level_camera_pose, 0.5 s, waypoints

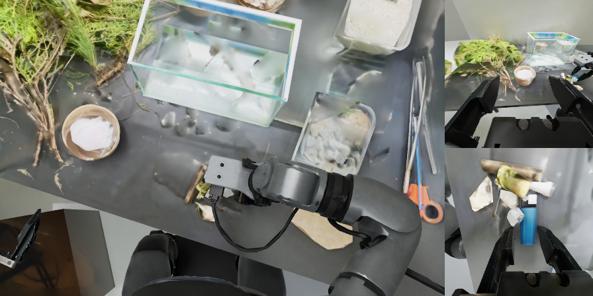R 73 835 55, -25 97 1, 24 5 97, 36. L -275 672 16, 38 26 89, 92 -6 -38, 80. Camera 850, 5 99 15, 100 -5 0
R518709264475597501524505597036 L431668254538526589592494462080

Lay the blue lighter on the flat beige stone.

R518709264476597502524504597017
